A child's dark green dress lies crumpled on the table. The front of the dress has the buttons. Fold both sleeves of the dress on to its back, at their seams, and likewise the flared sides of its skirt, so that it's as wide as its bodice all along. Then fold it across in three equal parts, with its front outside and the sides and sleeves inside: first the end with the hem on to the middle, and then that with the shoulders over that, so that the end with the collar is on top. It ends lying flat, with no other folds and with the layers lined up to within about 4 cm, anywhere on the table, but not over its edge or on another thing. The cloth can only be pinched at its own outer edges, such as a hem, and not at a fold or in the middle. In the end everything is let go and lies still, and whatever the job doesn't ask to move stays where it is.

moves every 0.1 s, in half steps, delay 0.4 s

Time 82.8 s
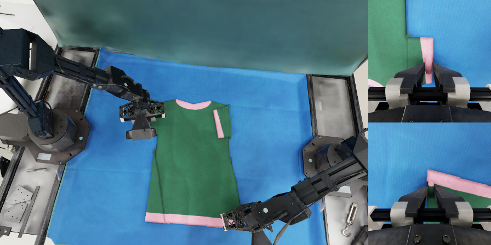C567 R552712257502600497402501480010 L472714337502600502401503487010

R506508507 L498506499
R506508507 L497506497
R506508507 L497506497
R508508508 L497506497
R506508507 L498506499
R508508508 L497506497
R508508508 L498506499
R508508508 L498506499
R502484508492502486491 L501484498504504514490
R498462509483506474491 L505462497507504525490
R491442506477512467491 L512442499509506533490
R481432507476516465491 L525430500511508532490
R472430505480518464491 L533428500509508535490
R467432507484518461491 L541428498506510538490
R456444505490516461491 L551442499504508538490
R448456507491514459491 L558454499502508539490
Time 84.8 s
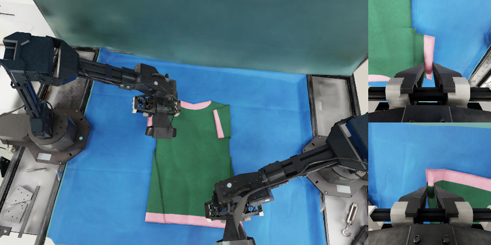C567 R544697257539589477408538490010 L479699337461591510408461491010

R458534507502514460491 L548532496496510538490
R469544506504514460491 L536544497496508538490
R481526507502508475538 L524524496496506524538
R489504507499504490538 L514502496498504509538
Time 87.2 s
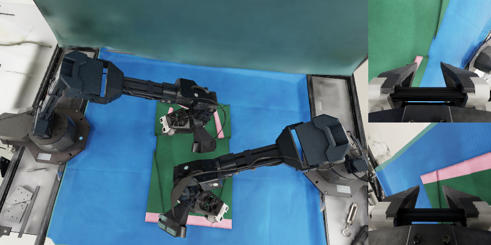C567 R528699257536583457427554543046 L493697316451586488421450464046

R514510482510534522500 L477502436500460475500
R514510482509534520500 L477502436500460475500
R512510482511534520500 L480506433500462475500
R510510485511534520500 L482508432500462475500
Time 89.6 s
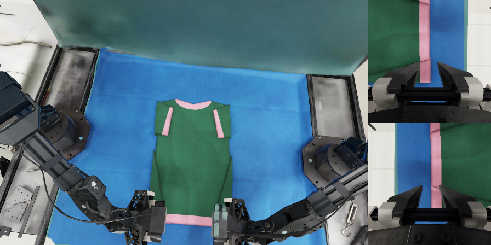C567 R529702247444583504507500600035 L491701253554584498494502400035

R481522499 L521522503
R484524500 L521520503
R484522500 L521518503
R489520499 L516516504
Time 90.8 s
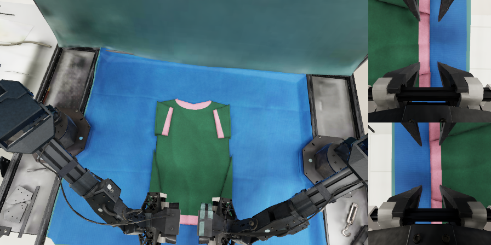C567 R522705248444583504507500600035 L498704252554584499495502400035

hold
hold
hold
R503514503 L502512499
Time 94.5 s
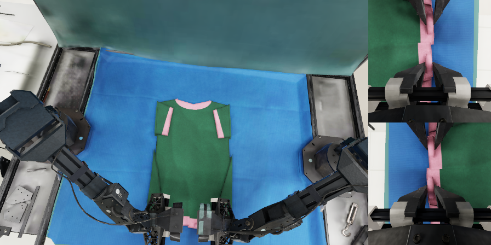C567 R523711249445584499506506600011 L499711252552585493495495400011

R496446507472504505490 L497456511475496500490
R495440514469504506490 L499448511471496499490
R495444512472506505490 L500452515473496501490
R495438520466508505490 L501450520469494502490
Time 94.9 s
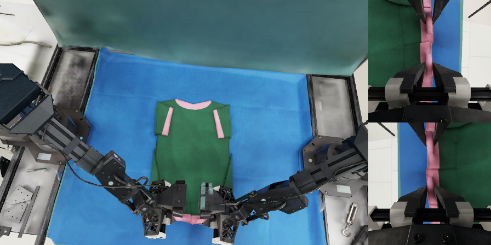C567 R523701251445581482507526596011 L500700256550583475495474404011

R498448515472504505490 L503452520469494502490
R496438526463506508490 L501446527464492503490
R496452516472504505490 L499454519469494502490
R496444530464506505490 L502448532464492503490
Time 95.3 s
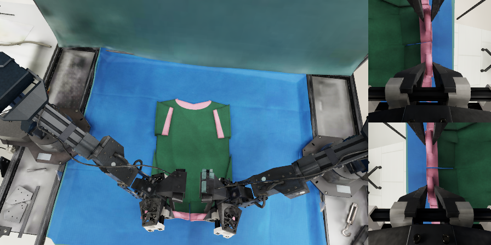C567 R523694254444577470506540591011 L500693258549579464494461408011

R500438539460502506490 L501444543457496503490
R501432558452504506490 L503436559451496503490
R499430566448504507490 L504440569448494505490
R502438570450502507490 L502446572449496503490
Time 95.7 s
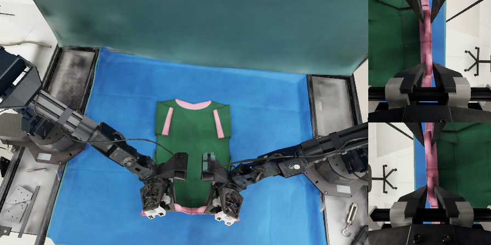C567 R523688258442571459507555583011 L500687262549572451496446416011

R502446572453502508490 L500452572451498503490
R501462551467500507490 L499466552465500501490
R502478553468500504490 L500476554469500500490
R503482557466498505490 L499486560467502500490
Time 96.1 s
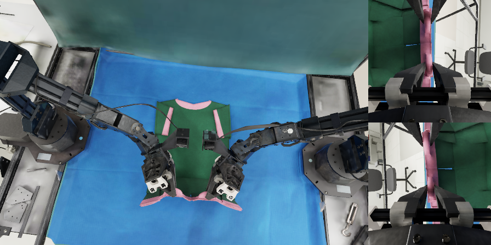C567 R524679270440556442508576564011 L501679274548557434499425434011

R501482558469498506490 L501490560469500502490
R498490565469500508490 L501500566468500502490
R497496567469498508490 L500508564465502501490
R498500563469498508490 L502506564467502500490
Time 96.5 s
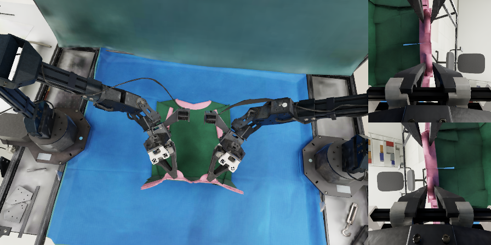C567 R525674280439541432508588547011 L501674285548543423500413451011

R501510568473498507490 L503512565471502499490
R501518566475498509490 L503520565472502497490
R500524570475498509490 L503528567472502497490
R499514550482498509490 L503516549481500497490
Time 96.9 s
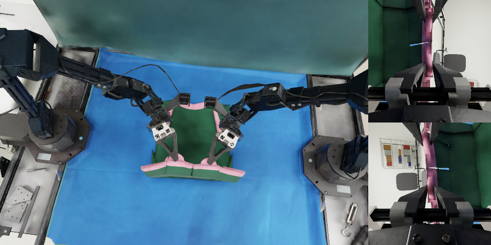C567 R525675290438529427508595531011 L502676295548531418503406467011

R500520548492498508490 L503524545493502496490
R499530550502496508490 L504534547500504494490
R500542556504496507490 L503546557503502495490
R502546562520498505490 L503550559517500495490
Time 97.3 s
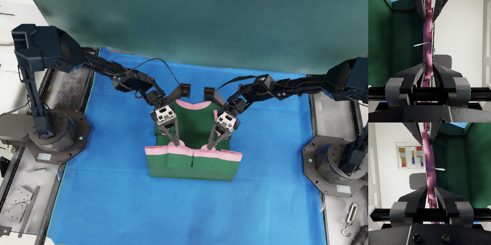C567 R526680304437515424507599514011 L502681309548516414505401484011

R500548556535498505490 L502550555533500493490
R500548548547498504490 L503548543544502493490
R499546542549496504490 L502548539547502492490
R497544536550496501490 L502546532547502492490
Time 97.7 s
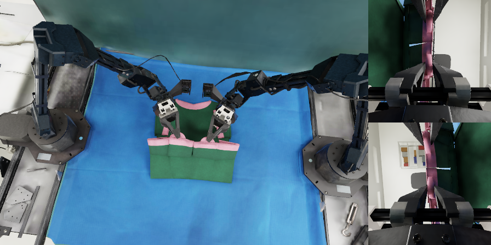C567 R526688312438516423505598516011 L503690317547519414504402481011

R498542533550496501490 L502542531549502491490
R497520521534498503537 L503520520533502493537
R498502509518496506537 L502502506515502494537
R496490501508498506529 L501490498505502495529
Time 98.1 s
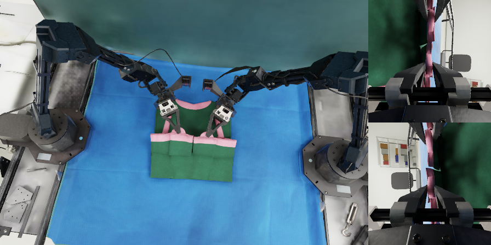C567 R527699319439537429506591542011 L503700324547540422503410456011

R496484499503498505509 L501486498503502495509
R494484500503498505500 L501486496
R496484499503498505500 L501484496
R495484497502498506500 L501488496
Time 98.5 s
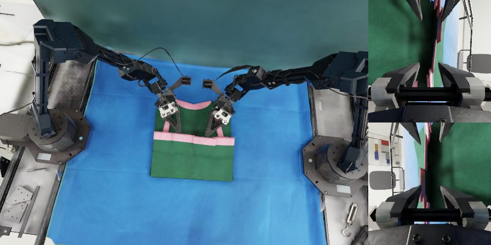C567 R527703322440546435506584554046 L503704327547550427502417444045

R514462521505500503500 L485470521502500499500
R532444543508500498500 L469448545507498502500
R538462556520502491500 L468460558520496507500
R532490560531506486500 L470488560532494512500
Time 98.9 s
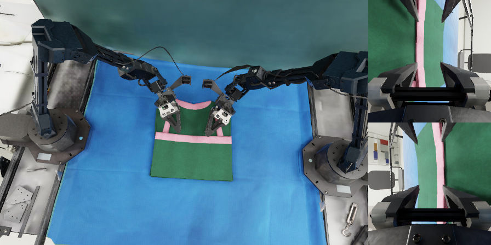C567 R527702322440546435505583555047 L503703327548550428500418443046

R522508554539504482500 L475508548539494517500
R519512549542504481500 L479512545544494517500
R519512549542504481500 L479514545544494517500
R515512550542504481500 L480514542543494516500
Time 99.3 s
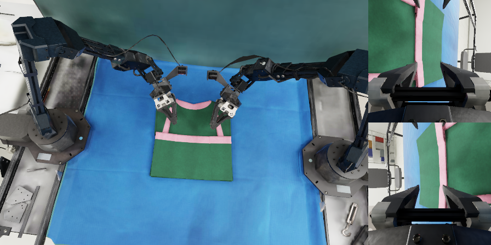C567 R532696328442555440508577563047 L499696335547558434503424435046

R514514544542502479500 L483516544543494516500
R512516546542502479500 L483518546544496517500
R505516550544502480494 L488522549544496517494
R501514558545502482494 L493526552544496517494
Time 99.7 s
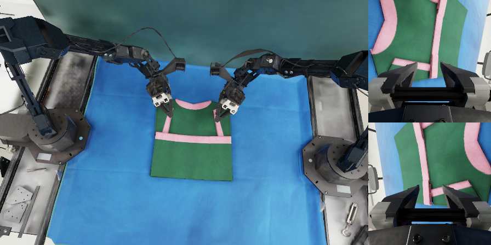C567 R537699336449574457518558579047 L495698343542578453513444418046

R496514557542502485491 L501526551543496514491
R493510553536502486494 L506520548538496511494
R491508546530502490500 L507516542531498508500
R489504530521500494500 L510510529522500505500
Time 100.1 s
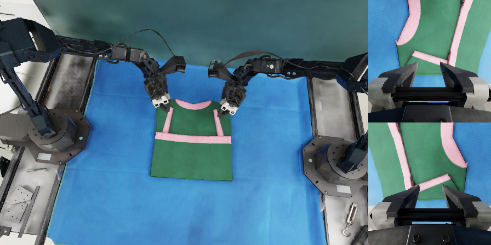C567 R540703344461589477525535590042 L492701350533591475520467408041

R490506525517500493494 L510510524518498504494
R492506523515500494494 L510510522516498504494
R490510523515502494500 L512510524516498504500
R490512523515502494500 L510510524515498502500
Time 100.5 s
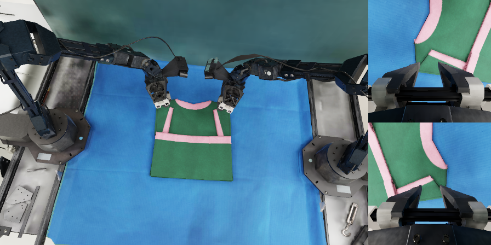C567 R540704350467594493527517595037 L491704356527596493523486404036

R489514521513502495500 L510512522515498502500
R491514521513502495500 L512510524515498502500
R490512517512502497500 L511510518511498503500
R489510513508500498500 L511506512508500500500
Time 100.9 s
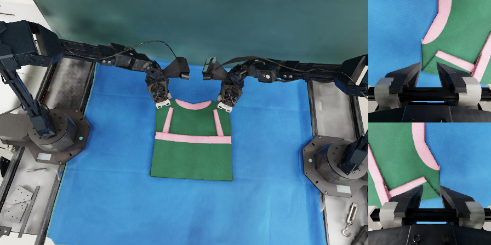C567 R540704353471596500527508596031 L490705359524597501524494403031

R489508507 L512504507
R489506505 L512504507
R489506505 L510504506
R488506503 L510504506
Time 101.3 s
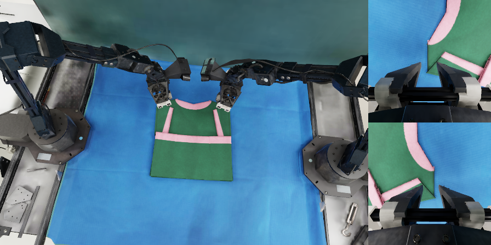C567 R541705356474596506527501596031 L490706361522597507525501403031

R490504503 L509502502
R494504502 L507500502
L504500501
hold
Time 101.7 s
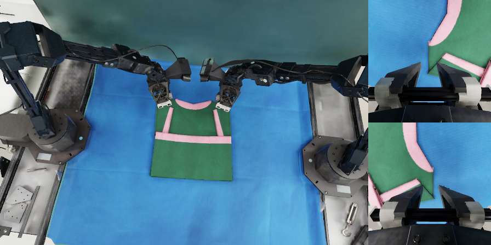C567 R540706356474596507527501596031 L491707362523597508525502403031

hold
hold
hold
R502512499 L502512499500502500500
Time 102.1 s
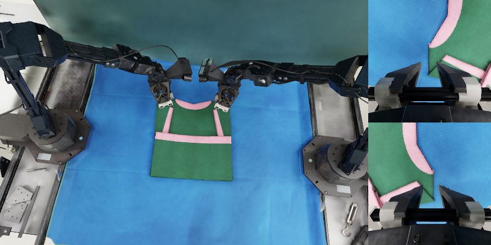C567 R539706356474596507528501596031 L492707362523597508525502403031

R506522500 L506522498500504500500
R508524500 L507526496500506500500
R511526495 L507522496500506500500
R513524495 L506516498
R513524495 L504514501
R512524497 L500516500
R512524497 L500516500
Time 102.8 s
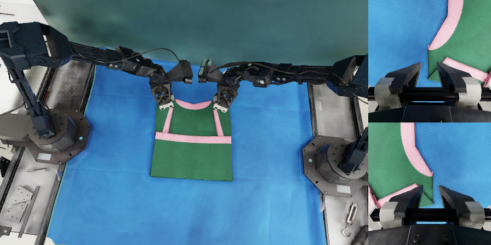C567 R539709357473596508528500596031 L493710361523597508523502403031

R512522497 L498514499
R512516497498500499469 L498510499498502501469
R514512496498500499469 L496510501499502502469
R515514496498500499482 L491510506501500502482
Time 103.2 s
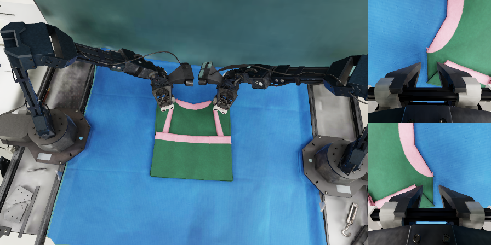C567 R539712356473596508528500596031 L494713361524597507522502403031

R515512494497498497491 L490510503499498502489
R515512494497500497491 L490510503499498502489
R515510494497500497491 L488510503499500504489
R515510494 L488510501
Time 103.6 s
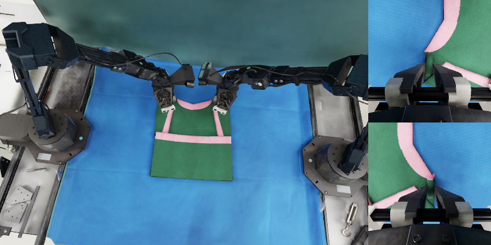C567 R538712357471595508528500596010 L495713361525597507521502402011

R511510493 L488510501
R509508496 L488510503
R509508496 L488510503
R509508496 L490508503
